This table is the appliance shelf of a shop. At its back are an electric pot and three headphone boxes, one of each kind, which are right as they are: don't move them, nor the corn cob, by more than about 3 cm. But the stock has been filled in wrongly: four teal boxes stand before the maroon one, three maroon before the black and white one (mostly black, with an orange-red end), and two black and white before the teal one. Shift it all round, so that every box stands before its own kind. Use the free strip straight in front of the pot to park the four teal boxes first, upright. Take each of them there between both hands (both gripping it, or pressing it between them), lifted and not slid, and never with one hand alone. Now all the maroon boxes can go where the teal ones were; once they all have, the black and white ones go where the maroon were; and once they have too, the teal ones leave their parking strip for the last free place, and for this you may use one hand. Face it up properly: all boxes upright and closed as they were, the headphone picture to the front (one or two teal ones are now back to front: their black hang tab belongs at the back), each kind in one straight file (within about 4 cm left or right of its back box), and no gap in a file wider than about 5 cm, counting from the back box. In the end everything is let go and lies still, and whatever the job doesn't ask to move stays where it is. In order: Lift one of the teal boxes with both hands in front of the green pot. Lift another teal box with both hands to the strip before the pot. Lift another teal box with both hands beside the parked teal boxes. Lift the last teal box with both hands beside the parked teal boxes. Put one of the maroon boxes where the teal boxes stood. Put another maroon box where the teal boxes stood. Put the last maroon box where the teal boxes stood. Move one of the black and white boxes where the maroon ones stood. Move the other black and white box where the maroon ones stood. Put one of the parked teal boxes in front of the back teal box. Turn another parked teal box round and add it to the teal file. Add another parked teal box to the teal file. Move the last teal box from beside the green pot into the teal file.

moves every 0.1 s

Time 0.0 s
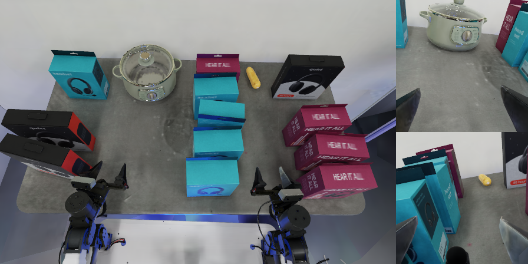C564 R572690311485514598596525511088 L435698317520522595597483483088

R494501499501494490460 L509499499500506509460
R488502497502487480460 L519499498501511517460
R482503495503480468466 L532497495502519527466
R479503494504476461485 L538497493502523534485
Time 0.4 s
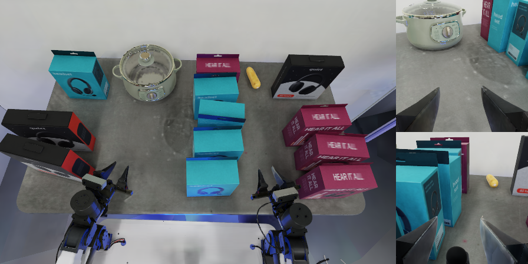C564 R570691310477517596597505522045 L444698316531526592595499469046

R480504494505474458495 L544496492503526537495
R482505493506473458500 L545497491503527538500
R484505493506472459500 L546497490504527538500
R484506493506471459500 L547497490505528537500
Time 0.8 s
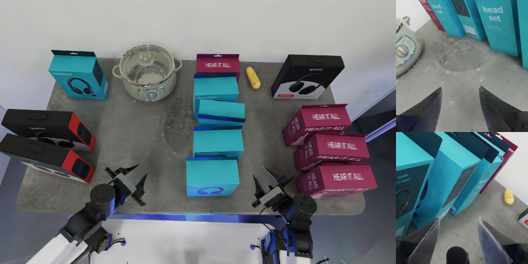C564 R563692309458532585570453553040 L466696311549544576562544435041

R485507493507471460500 L549498490505528537500
R486507493507470461500 L552498490505528537500
R484506494505473466500 L550498491505523530500
R483505494504475470500 L547499493504518524500
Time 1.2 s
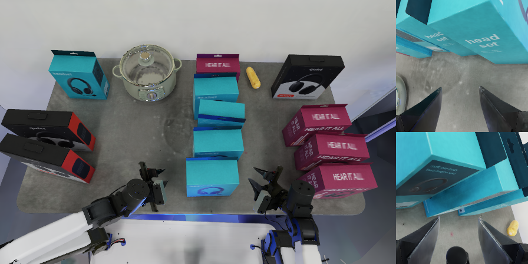C564 R557694307449550570520428566040 L487696307550561561514564424041

R483504496503482478500 L536499496502512516500
R481502496502486485500 L527499498501507509500
R488500498501493493500 L513500500501503504500
R496499499500498498500 L505500500
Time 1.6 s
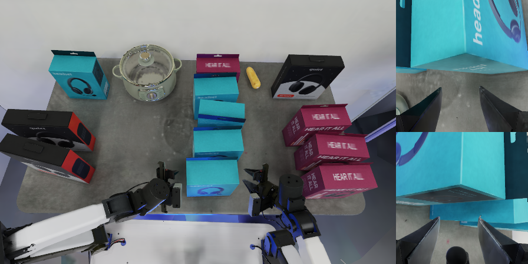C564 R552695306448557563497425566040 L496696306548566557500565424041

L502498501
L502499500
L502499500
L502499500
L501499501
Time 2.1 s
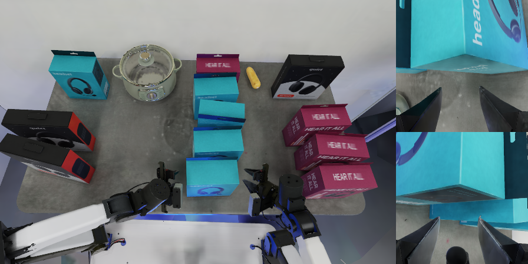C564 R552695306448557563497425566040 L496696306548566557499566425041

L501499501
hold
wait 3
R493499501 L507499501
R487498503501501500500 L515498502
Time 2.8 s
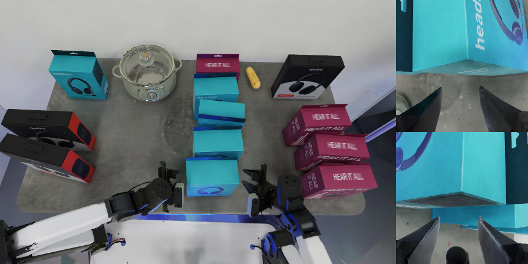C564 R549695305447558562496425567040 L498696306548566557499566425041

R486498504502502500500 L517499502
R487498504501502500500 L516500501
R487499500500499501500 L515497498499500497500
R485497495500495504500 L517494495498503495500
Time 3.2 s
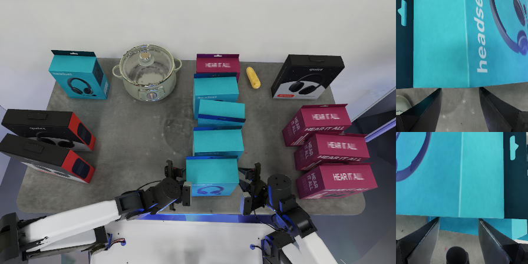C564 R546695306449558564497425566040 L502696308546566560500567426041

R482495490499491506500 L520492491497506493500
R479494488499488507500 L523491488497508491500
R481483490499491507500 L522480488497508491500
R484470492499493506500 L521468487497509492500
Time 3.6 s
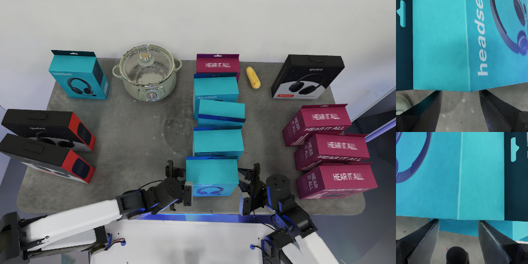C564 R545693306450559563497426567040 L502694307544568559498566425041

R465467492500497507500 L502469487497513491500
R446472492502501508500 L484477486497517491500
R428478489501504508500 L468484485497521492500
R419476488501507508500 L461484485498523491500
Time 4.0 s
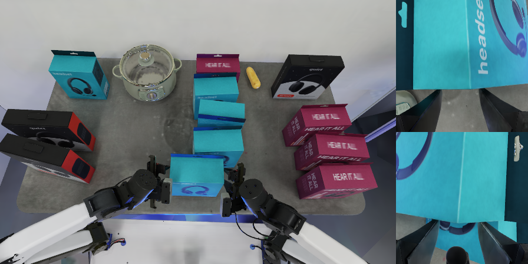C564 R532688304456561566498426567040 L489689307549568555494565424041

R413476489501506509500 L457485486499522491500
R412479491500504509500 L457486486499522491500
R411481497499499509500 L458486491500518490500
R411482501498497509500 L460483495502516488500
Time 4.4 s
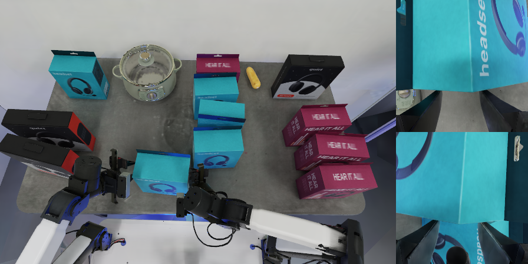C564 R501685303464562570501425566040 L458687310551569552492564423041

R417484512499492508500 L466482505503510488500
R422486520499487508500 L471483513504506487500
R431488534499482508500 L481485526504502487500
R438489542500480507500 L489485537505499488500
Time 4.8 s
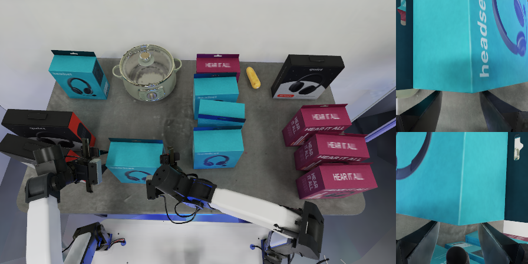C564 R481684317461563567496426567040 L438686320546569556498564423041

R448490552500479507500 L502485548506498488500
R452491556500477507500 L508487555505496488500
R458495557499475506500 L517490558504496488500
R461497555499474506500 L522492559503496489500
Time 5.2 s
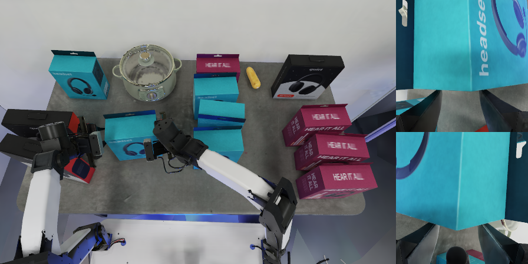C564 R475685346455564562486426566040 L432687342537567564511565425041

R464501552499474506500 L528494558503497490500
R464503548498474506500 L531496558503498490500
R464503538498476506500 L532496550504500490500
R464501526499477507500 L534495542504503491500
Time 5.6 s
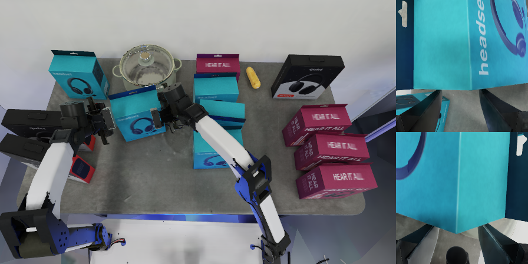C564 R475688374449565557477427564040 L433690363527567569522565427041

R463504505499480508500 L532499525504506491500
R464509490499483509500 L532504512504509491500
R463512478498484509500 L531508502503511491500
R464513475498484509500 L530509500503511492500
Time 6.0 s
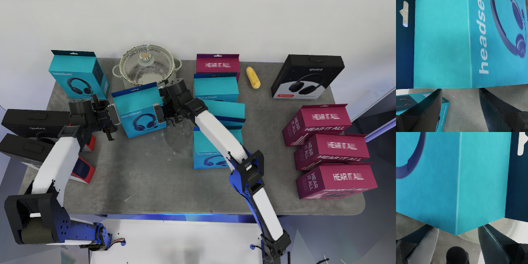C564 R475694379448565555475427563040 L433695367525568569524565428041

R465503474498485509500 L531501500503512491500
R466499473497485508500 L533496500503512491500
R466499473497485507500 L533495498502512491500
R466498473497485507500 L533495498502512491500
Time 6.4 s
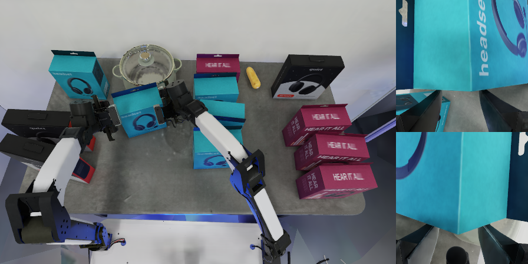C564 R474695380447564556476425562040 L433696367524567571524566429041

R466499473496485507500 L533495498502512491500
R466499473496485507500 L533496498502512491500
R466498473497485507500 L533496498501512491500
R466498473497485508500 L533495498501512491500
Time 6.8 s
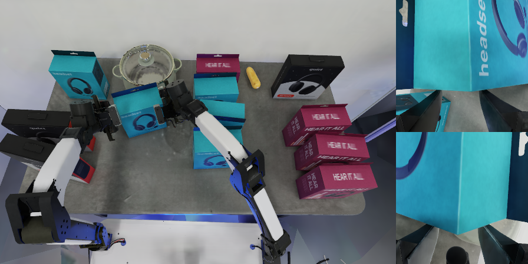C564 R475695380447564556476426562040 L433696367524566571524567429041

R466499474497485508500 L532495498501512491500
R478499482498488506500 L523497495501511492500
R490500491498492504500 L513498493500509494500
R501501500499495502500 L501499492499506495500
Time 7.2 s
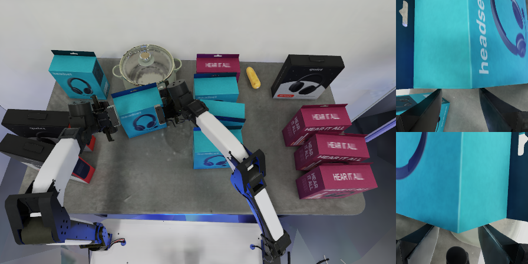C564 R475695379445563554475425562040 L433696367527566570524566429041

R513502509500499500500 L487500493499502498500
R519494500500502499500 L482502487498499500500
R523486490499503498500 L482504481496498501500
R520467485498506500500 L496505470494499501500
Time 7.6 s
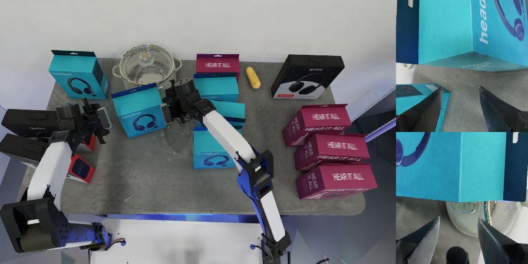C564 R481690377446564554476426563040 L426694362525566570524566429041

R520457487497510501500 L506506462493499501500
R530455491496510501500 L517505460493500500500
R540454493496508502500 L523506461494501499500
R556464493497506502500 L533507466494503498500
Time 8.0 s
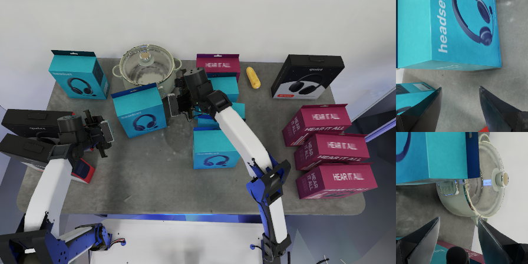C564 R493670373449564558485428567040 L433694349525570567522563426041

R566473490497503502500 L540507471494503498500
R569484486498501502500 L547507476495504498500
R568491483 L549506480495504497500
R567495480500500501500 L551506484495505497500
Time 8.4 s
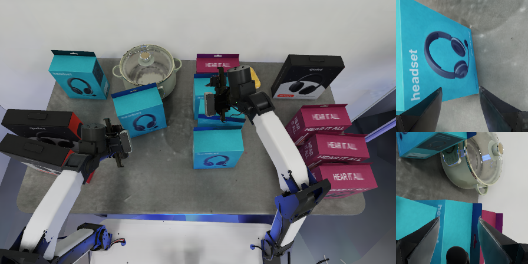C564 R520663367450564558491429570040 L451694341531571563517561422041

R566497478501501501500 L551506486495505497500
R565503474501501501500 L552505488496505498500
R564508471501500501500 L552502490497505498500
R555518470500499501500 L552501492498505497500
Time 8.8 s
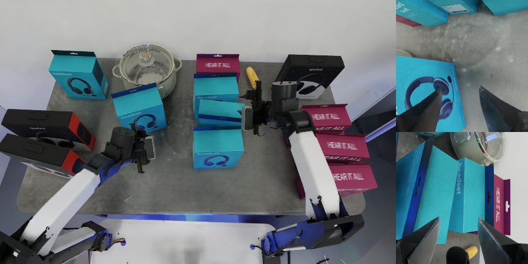C564 R546664356450563559495430571040 L472695336538573556510557419041

R548525469 L553501493498505497500
R534539469500497501500 L551501494498504498500
R525549470500497501500 L549501495498503498500
R511553474499496501500 L541501497498502498500
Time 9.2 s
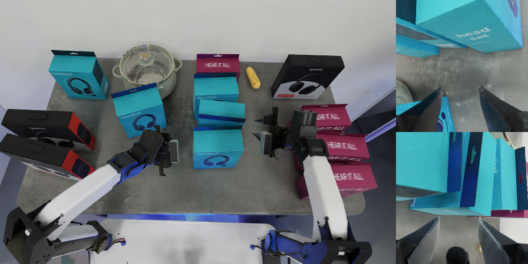C564 R559680343448564556495432573040 L492696334544573552505556417041

R503551478499496501500 L535501498498502498500
R494538484499496501500 L525501498
R490527488499497501500 L519502498499501499500
R492512495 L510502499
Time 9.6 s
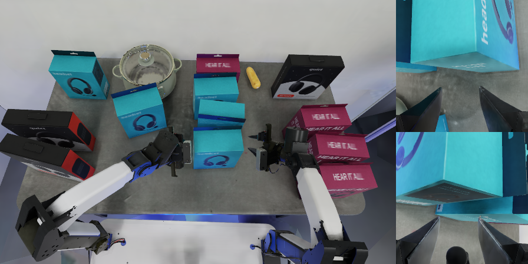C564 R557694336445565552493434575040 L501696334546573551504555417041

R497504499 L504501499
hold
L501501499
L501502499
L501502499
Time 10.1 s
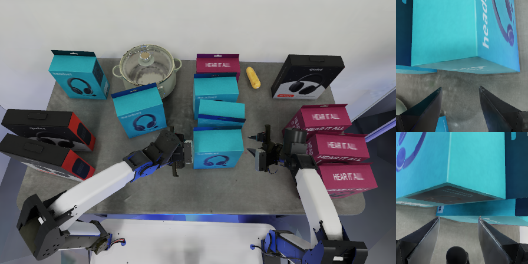C564 R557694336445565553493434575040 L502696334546573551504555417041

L500502499
hold
hold
R493501499500501500500 L507501501500501501500
R486500498500503500500 L515500504500502501500
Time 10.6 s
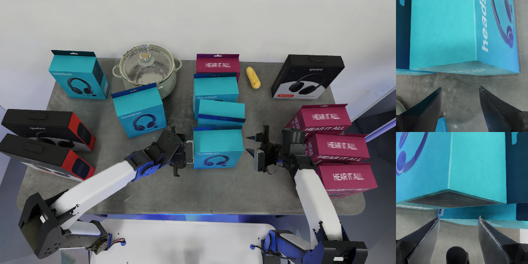C564 R555694336444565552493434575040 L503696334546573550504555416041

R485499499500503499500 L518499504
R488499501 L515499504500501500500
R488499498500499501500 L515497499499503498500
R483496493499495504500 L519493495499506494500
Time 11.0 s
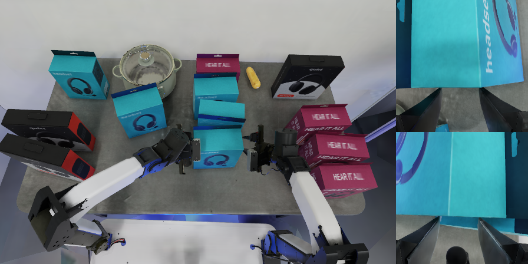C564 R552694336447565554495433574040 L507696336545574550503555417041

R479496489498492507500 L523492491499508492500
R475495486498490508500 L527490489499509491500
R476482487498491508500 L525478488499509491500
R478470488498492508500 L524467488499510492500
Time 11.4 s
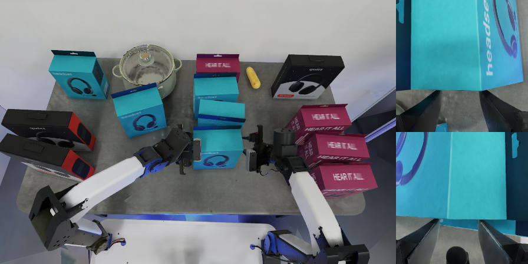C564 R551693335448567554495435576040 L507695335544575549502554416041

R459466491499492508500 L505464490499510492500
R439468494501493508500 L486467491500510492500
R421474493501493508500 L468474492500511493500
R413475494501494508500 L462478493500512494500
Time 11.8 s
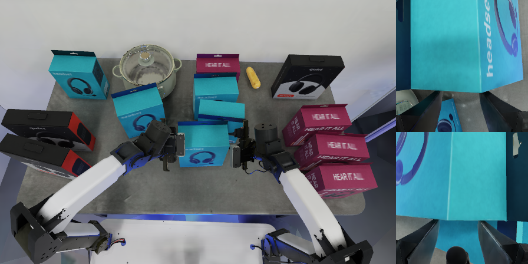C564 R534686335449567554495435576040 L490688336540577549502553415041

R409477494501494509500 L458481494500512494500
R408479495502494509500 L459483495501513493500
R407484495502493509500 L460489497501513493500
R407486496502493509500 L460492499502513493500
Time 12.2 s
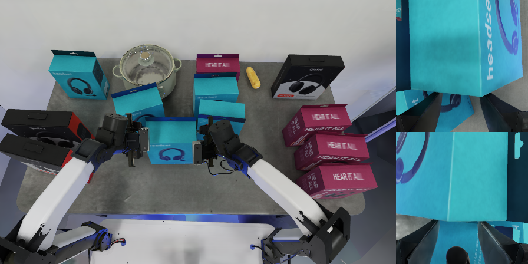C564 R506685336451568555495435576040 L463686337535580549500552415041

R408490496501493509500 L462496502502512492500
R408492496501494510500 L463499504503512492500
R418495497502493510500 L473501506503512491500
R427495497502493510500 L483502507503511490500
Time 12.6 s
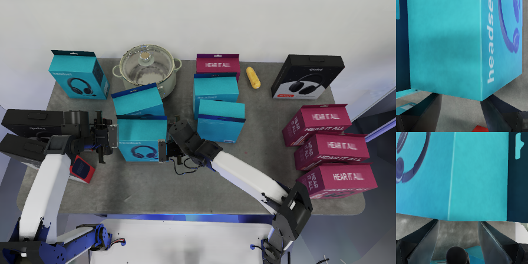C564 R482689339451568555496435576040 L438690341530582549500552414041

R447496495502492510500 L503504505503511489500
R461498492502492510500 L517505503504511488500
R471500491502492509500 L527507500504511487500
R473503489501492509500 L530508498503511487500
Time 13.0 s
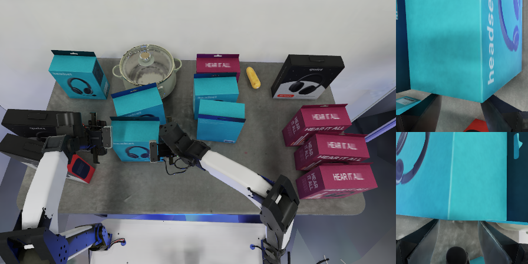C564 R477694341451567556497435575040 L433696342528582550500553415041

R474496489501492509500 L531500497503511487500
R475495486500491509500 L531498495501511486500
R475495485499490508500 L531498493499511486500
R474494485499490508500 L531498493499511486500
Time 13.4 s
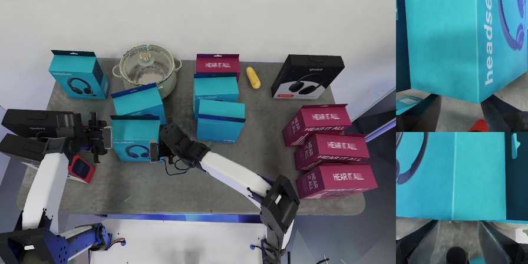C564 R477694341451565558498433574040 L433696343528580552499555416041

R475495484498490507500 L531498493499511487500
R475495484498490507500 L531498493499511487500
R475495484498490507500 L531497493499511487500
R475495484498490507500 L531497493499511487500
R487497488499492505500 L518499494499509490500
R499498492499494503500 L504501495499506493500
R514500497499496501500 L496497492498504495500
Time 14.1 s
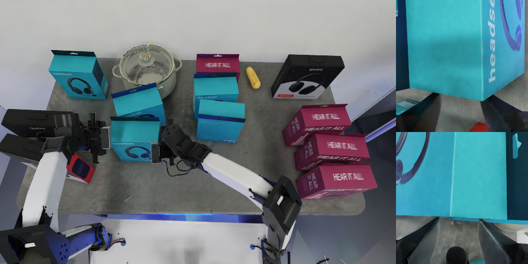C564 R478694340448565555497434575040 L432697343533580550500553415041

R530502505500501498500 L487493489498502499500
R546493509502504496500 L487480487
R554485507502504496500 L492470485
R557478503502503497500 L503460489499501500500
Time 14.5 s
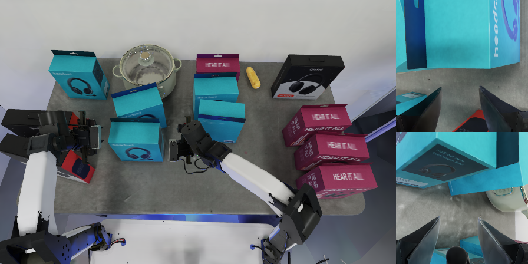C564 R495691341452566558498434575040 L428687340532580551499554416041

R559479500502502498500 L509458494499500500500
R560480499 L524464499
R559479500502500498500 L536472503499499500500
R558480501502500499500 L551484507499500499500
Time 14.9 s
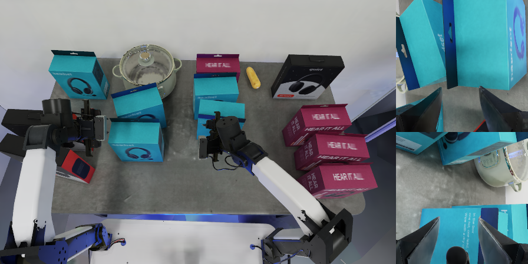C564 R518682341454565560500432573040 L439673341532580551497555417041

R558482502 L558491511
R559484504501500499500 L562498514500500498500
R560486505502501499500 L564501516502500497500
R557490508502501500500 L565506518502500497500
